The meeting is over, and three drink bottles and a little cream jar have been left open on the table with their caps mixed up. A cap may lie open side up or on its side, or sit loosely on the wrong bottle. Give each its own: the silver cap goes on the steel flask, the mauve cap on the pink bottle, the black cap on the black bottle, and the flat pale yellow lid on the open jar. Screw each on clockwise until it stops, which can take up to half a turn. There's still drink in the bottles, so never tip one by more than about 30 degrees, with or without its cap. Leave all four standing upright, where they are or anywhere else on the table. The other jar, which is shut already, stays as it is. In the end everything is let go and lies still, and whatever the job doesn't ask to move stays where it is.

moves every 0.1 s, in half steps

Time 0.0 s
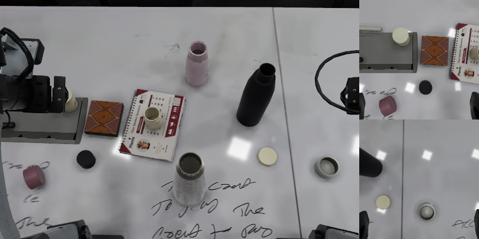C566 R589650326500589546600500500098 L426649332498589546600504496098

R485494540523482507500 L499516504498500502500
R470488580546464516500 L497530508497500504500
R452508597562444524500 L499562504486500504500
R444516600570432529500 L502580500482502504500
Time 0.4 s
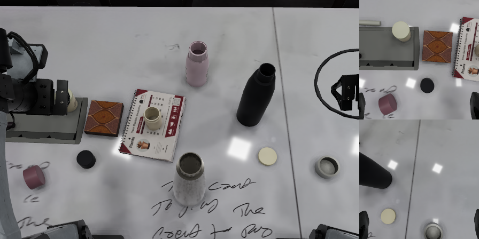C566 R586656335485581557599509514098 L425656332497591541600505496098

R434534585576422531500 L507600493476504503500
R429540576581414532500 L509610489474504501500
R427544560588410529500 L508612487474504503489
R430538549594410526500 L509612489474506503489
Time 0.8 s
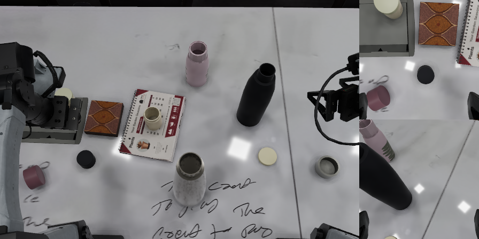C566 R577672344450557565585518550098 L426675329498597525600504493090

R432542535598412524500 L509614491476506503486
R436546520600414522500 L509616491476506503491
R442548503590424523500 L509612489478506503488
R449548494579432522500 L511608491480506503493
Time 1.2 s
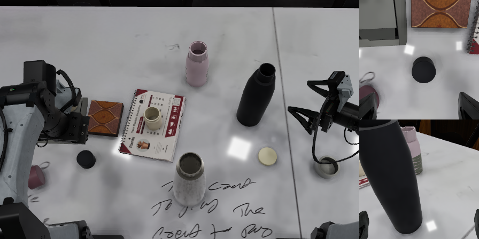C566 R569689348421526556559508580098 L428695325498600510599503490074

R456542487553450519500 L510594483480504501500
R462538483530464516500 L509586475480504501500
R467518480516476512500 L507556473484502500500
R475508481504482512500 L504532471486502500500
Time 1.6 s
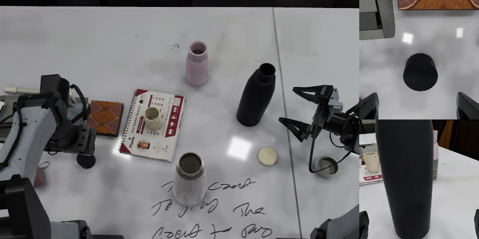C566 R564697347412513546547500588098 L429707322498600500599502488072

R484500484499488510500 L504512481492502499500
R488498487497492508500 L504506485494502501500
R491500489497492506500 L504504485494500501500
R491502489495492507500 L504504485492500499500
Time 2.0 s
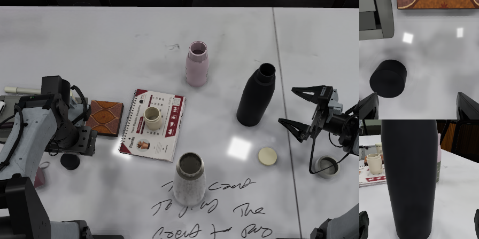C566 R564697347411512545545499589098 L429708322498600500599502488072

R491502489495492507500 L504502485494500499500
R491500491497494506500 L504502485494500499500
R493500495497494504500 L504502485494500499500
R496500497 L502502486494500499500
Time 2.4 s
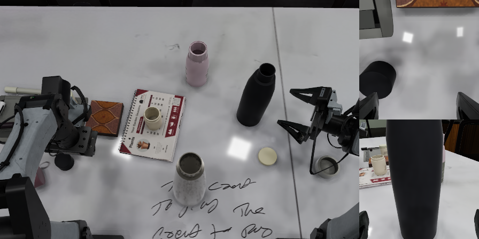C566 R563697346410511543543502590098 L429708321498600499599502488072

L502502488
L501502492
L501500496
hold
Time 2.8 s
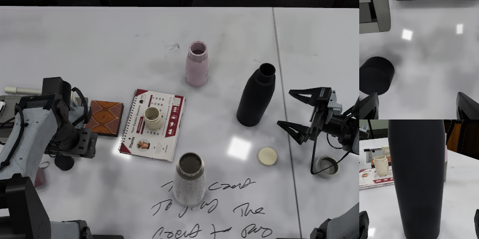C566 R563697345410510542542503591098 L429709320498600497599501488072

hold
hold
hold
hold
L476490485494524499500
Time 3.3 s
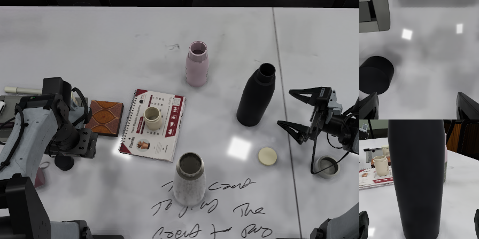C566 R563697345410510542542503591098 L429709320498600497599501487072

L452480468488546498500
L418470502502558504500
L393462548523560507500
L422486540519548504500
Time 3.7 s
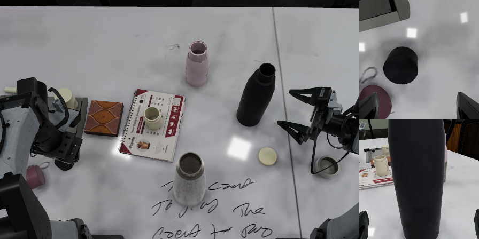C566 R563697345410510542542503591098 L420706318498600495596501471072

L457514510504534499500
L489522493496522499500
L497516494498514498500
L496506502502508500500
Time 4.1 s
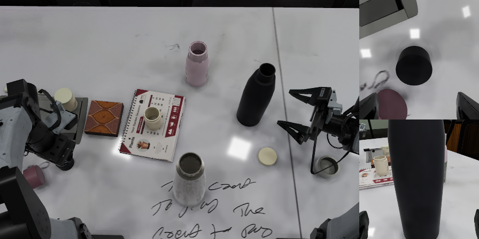C566 R563697345410510542542503591098 L415708318498600496591501459072

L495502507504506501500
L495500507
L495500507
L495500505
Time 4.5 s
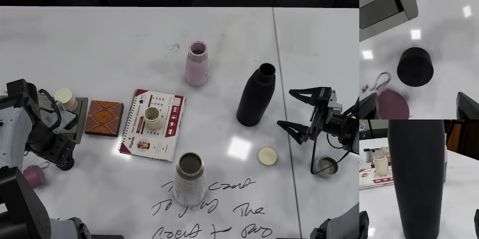C566 R563697345410510542542503591098 L415708318497600497591501458072

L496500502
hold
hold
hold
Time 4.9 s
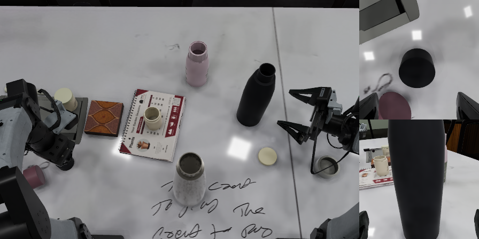C566 R563697345410510542542503591098 L415708319497600497590502457072

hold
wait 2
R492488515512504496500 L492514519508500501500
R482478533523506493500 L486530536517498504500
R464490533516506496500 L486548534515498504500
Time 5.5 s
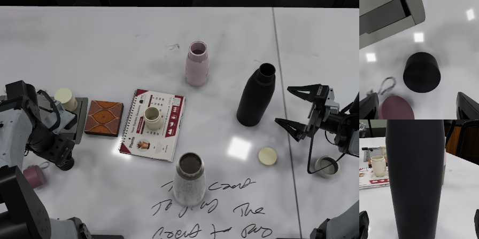C566 R561696347410510542542498591098 L414710320496600500590503457072

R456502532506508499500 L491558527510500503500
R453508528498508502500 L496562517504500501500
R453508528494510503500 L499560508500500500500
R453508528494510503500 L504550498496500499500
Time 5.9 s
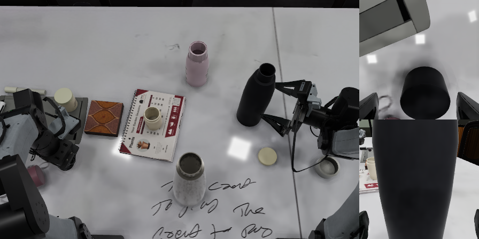C566 R551698351409510541541498591098 L413720320496600501590504458072

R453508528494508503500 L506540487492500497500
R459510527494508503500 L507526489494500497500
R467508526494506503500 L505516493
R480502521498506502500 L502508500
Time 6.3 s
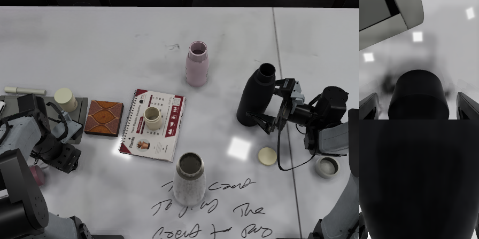C566 R544701354409511540541501591098 L414723319497600499591502458072

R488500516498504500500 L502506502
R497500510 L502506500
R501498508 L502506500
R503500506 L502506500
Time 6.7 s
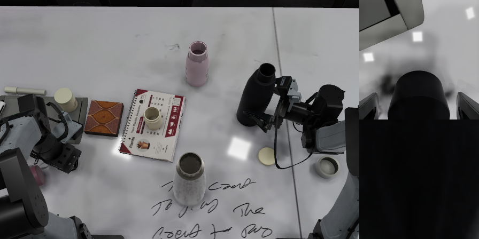C566 R542701355409511541541502591098 L414724319497600498591502458072

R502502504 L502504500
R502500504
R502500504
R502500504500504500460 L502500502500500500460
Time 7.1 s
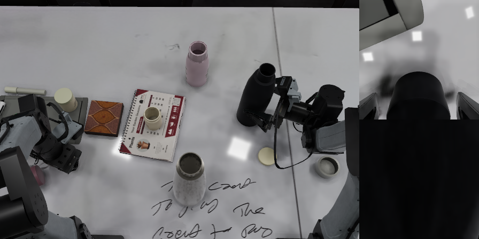C566 R542701355410511541542502591089 L414724319497600498591502458063

R502500502500502500460 L502500500500500500460
R500500502500502500460 L502500502500500500460
R502500500500502500460 L500500502500500500460
R502500500500502500460 L500500500500500500460
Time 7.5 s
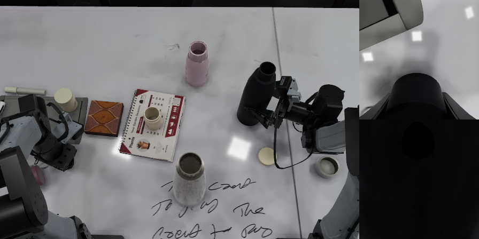C566 R542701355410511541542502591075 L414724318497600498591502458044

R502500500500502500460 L500500500500500500460
hold
hold
hold
hold
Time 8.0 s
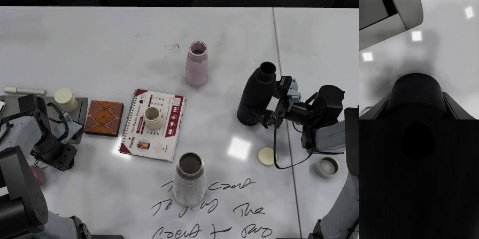C566 R542701355410511542542502591075 L414724318497600498591502458044

hold
hold
hold
R496490501502500498490 L519474477489492495490
R492480503505500493490 L539450457477484491490
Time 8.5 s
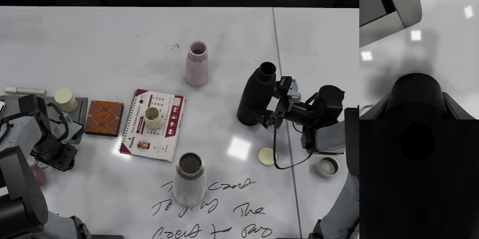C566 R542701355410511542543502590075 L415724317498600495591500459044

R478456505523498487490 L562418464479470493490
R464432505542494483490 L579392486490462497490
R452426504554490481490 L593378502500454500490
R444422505562488480490 L599378503504446501490
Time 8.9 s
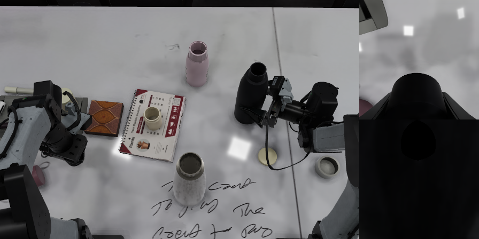C566 R538700355411515543542494590075 L427709318499600493595498470044

R442432507558488481490 L601382501504440499490
R445440509554490483490 L601386499506436497490
R446444507545492486490 L600388497507434495490
R446444503539494487490 L600388497509432493490
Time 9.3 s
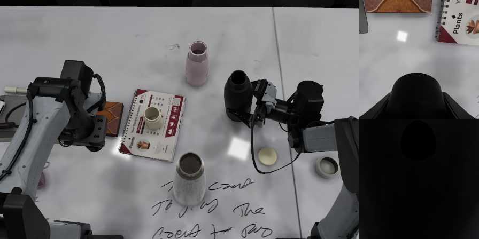C566 R530700355411519541538481590075 L445693322501600499600498493044

R445440499533494490490 L600388497511430489490
R445440495529494492490 L600388497512428486490
R445442495525494493490 L600392497512426482490
R445442495523496493490 L601396499509424479490
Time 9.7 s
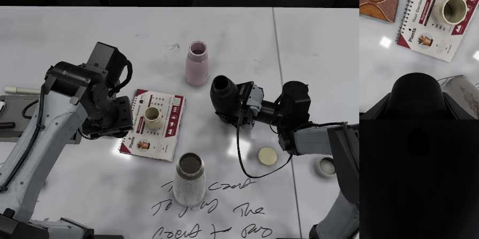C566 R523700353412523541536477591075 L461677324508599509598491516044

R443446495521494493490 L601404501505422475490
R439450494521492493490 L603408503503418473490
R438460490519490494490 L607414502498414470490
R435470484515490492490 L609420504496410466490
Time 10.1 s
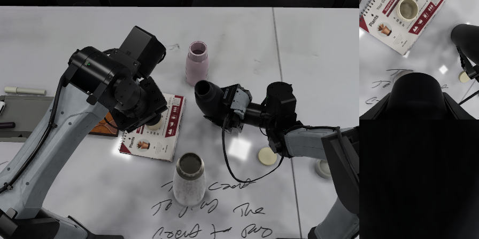C566 R514701350413529540533474591075 L483660325520596518583474549044

R439472478514486496490 L601440513492414471490
R440474471510484499490 L594458522491420473490
R453468476510484501490 L570478525492440483490
R463464480510486503490 L550490526495458489490
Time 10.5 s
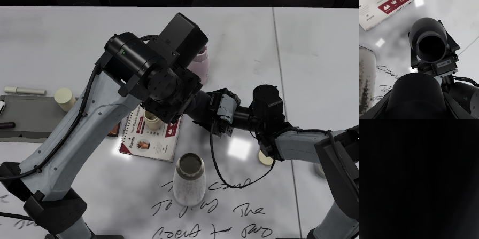C566 R507701346412531537528471591075 L500653328527594522559466573044

R474464487511488505490 L520494516499474494490
R481464492509490505490 L503494508502482498490
R483464494509490505490 L497492504504490499490
R483464494509490505490 L496492502504494501490
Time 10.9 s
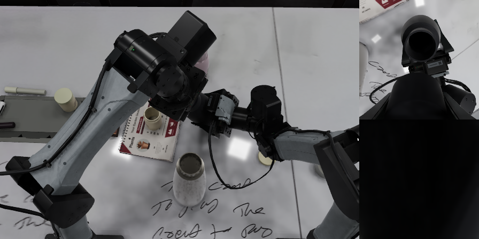C566 R506701346412531536527471592075 L502654330527594522553467578044

R483464494509490505490 L496492502504496501490
R483464494509490507490 L496492502504496501490
R485466494511490507490 L496492502
R487466496511492507490 L498492502
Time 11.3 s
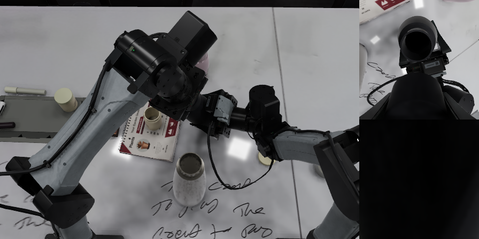C566 R505701345412532534525472592075 L501653330526594524552466578044

R492466499511494507490 L498494500
R495466505511496507490
R497468508513498506490
R497472508511500505490
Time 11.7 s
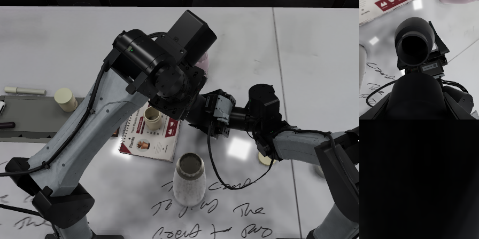C566 R504699344410530532523471593075 L501652330526593524551465578044

R501480508508502503490
R501486508506502503490
R501492506506502501490
R501496506
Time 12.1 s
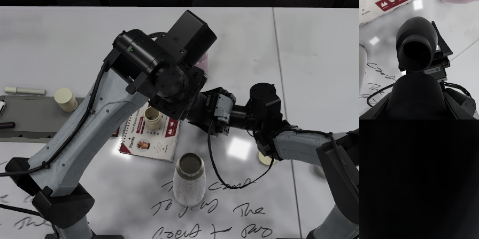C566 R504697345410528533524468592075 L501652330526593524551465578044

R502500504
R502504504
R502504502
R500504502
R502504502
R502504502
R502504502
R500504502
hold
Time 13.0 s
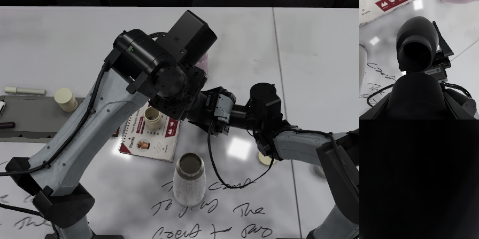C566 R504696345410528533524467591075 L501653330526594524551465578044

hold
hold
hold
L503500508502502498506
L504500514505502495500
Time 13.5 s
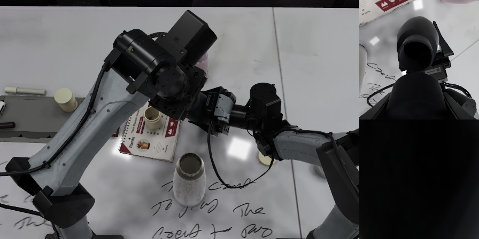C566 R504696345410528534524467591075 L501653330526593524551465578044

L502504516505502495500
L498506516
L494506513
L490502513
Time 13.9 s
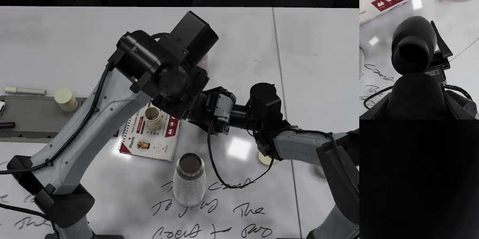C566 R504696345410528534524467591075 L502655331526593524552465578044

L486502514
L485500512
L483496510
L483492510505500495500
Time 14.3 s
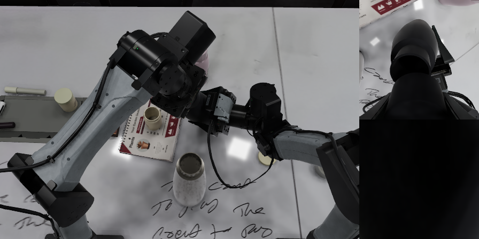C566 R504696345410528534524467591075 L501657333526594524552466578044

L483492508505500495500
L483494508505500495500
L483496508505502495500
L485496510505502495500
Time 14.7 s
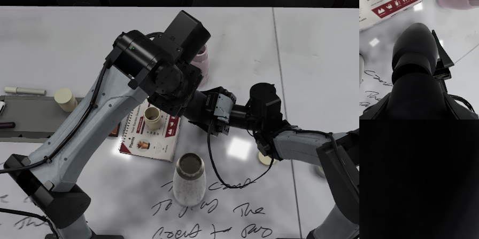C566 R504697345410528534524468591075 L500658334526594524552465578044

L492496513505502493500
L496494517507500491500
L502502518507500491500
L504510518505502491500
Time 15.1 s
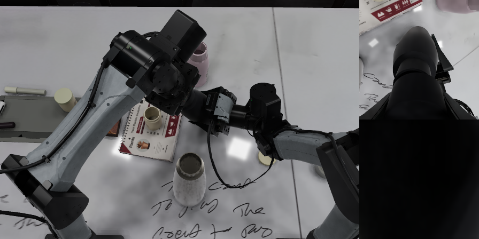C566 R504697346411529535525468591075 L498659335526593525552465578044

R498496498 L508516517503502492500
R496494497 L513520521503504492500
R495492495 L514524516501504492500
R495496495 L512526513501504494500
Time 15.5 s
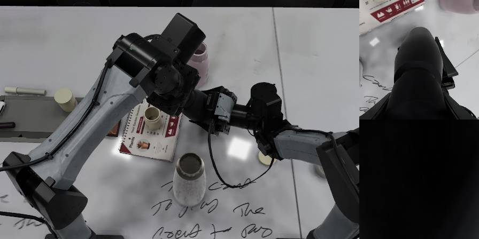C566 R504697346411529534525468591075 L499663337526594523552466578044

R497498494 L505522507499502496500
R498496496 L499522504498502500500
R496492499 L498518502
R496490499 L498516502
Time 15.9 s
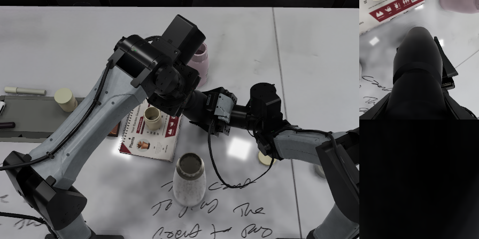C566 R505698346411530534525469592075 L499664337527594523552466578044

R496490499 L498516502
R496490499 L498516502
R496490499 L498516502
R498490498 L498516502
R498490498 L498516502
R498490496 L498514502
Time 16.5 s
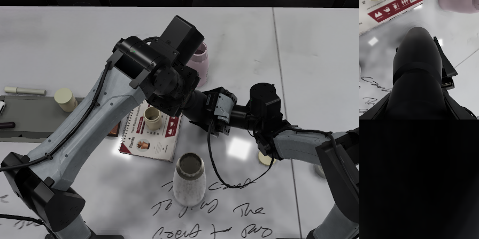C566 R505698346411530535525469592075 L499664337527593524552465578044

R498490496 L498514502
R496490497 L500512500
R496490497 L500514500
R496490497 L498512502
R496490497 L498512502
R496488499 L498510502
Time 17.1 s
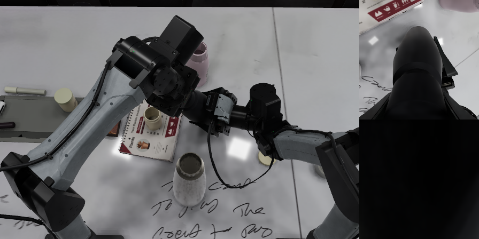C566 R505698346411530535525469592075 L499664337528593523552465578044

R498490498 L500510502
L499508504
L499508504
L499508504
L499508504
L498508502
L498508502
L498508502
L498508502
L498508502
L498508502
L502514504507518509500
L507520505516538514500
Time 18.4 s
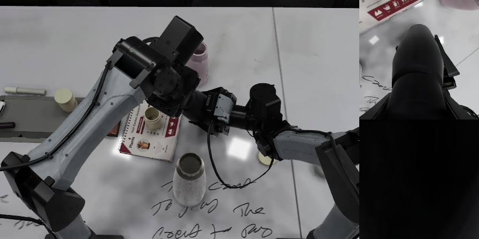C566 R504698346411529535525468591075 L499665337529593523555465576044

L506518503523568523500
R496492499 L502514504530590532500
R494486501504498503490 L500508502535602536500
R494484501504498503490 L500506502535606536500
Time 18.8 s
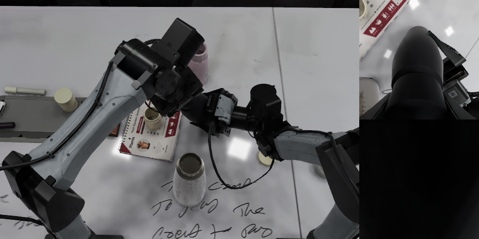C566 R505699345411530534525470592075 L500666337527593523582465545044

R494486501504498503490 L500506502528582529500
R494486501504498503490 L502506502519556520500
R494486501504498503490 L502506502512532515500
R494486501504498503490 L502506502507518509500
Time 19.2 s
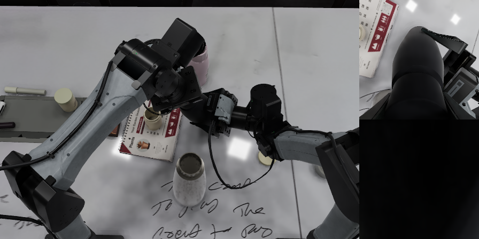C566 R505699345411530534525470592075 L500666337526594523593469518044

R494486501504498501490 L500506502505510507500
R494488501504498501490 L502506500505508505500
R494488501504498501490 L502506500505506505500
R494486501504498501490 L502508502503504506500
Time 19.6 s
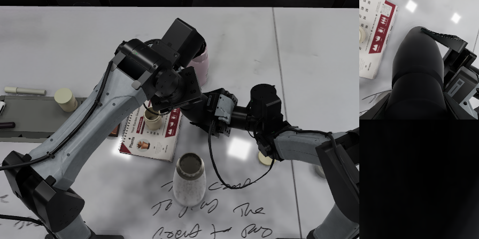C566 R505699345411530534525470592075 L500666337526594523594470516044

R494488501504498501490 L500508502503504506500
R494488501504498501490 L502506500503504506500
R494488503 L502506500502504504500
R494488503 L502506500502504504500
R496488502 L502506500502504504500
R496490501 L502508500
